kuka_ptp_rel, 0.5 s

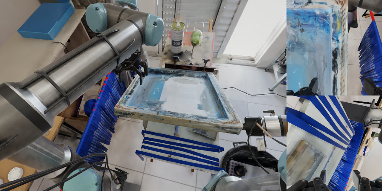R joints 53 -87 136 -88 -46 273, 347 -144 107, -3 89 -45, -45 39 80, 55. L joints 71 -84 94 -75 -98 -21, 420 236 247, -44 1 -90, -7 100 4, 88. Camera 58 16 775, 49 24 -84, 25 -96 -13

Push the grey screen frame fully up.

R: PTP_REL {A1 -2.98, A2 2.25, A3 -2.69, A4 13.55, A5 4.83, A6 -21.67}
R: GRIP(55.6)
L: GRIP(87.6)
